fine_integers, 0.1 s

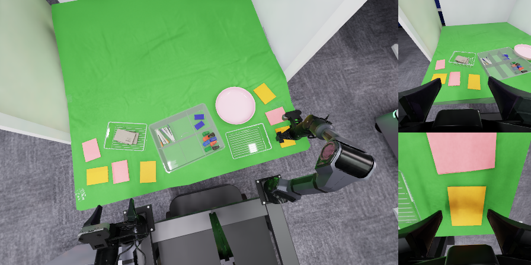R 207 -472 24, 0 0 -100, 0 -100 0, 94. L 108 298 252, 86 -3 -52, -5 -100 -3, 100. Camera 142 -2 884, 22 -6 -97, -24 -97 0
20684,-47160,2396,-31411,45,-20,9439,10810,29812,25152,-27307,1000,-15455,9975

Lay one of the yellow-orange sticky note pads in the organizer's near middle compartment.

20706,-47234,1773,-31451,157,-2,9456,10814,29799,25168,-27308,1003,-15469,9980
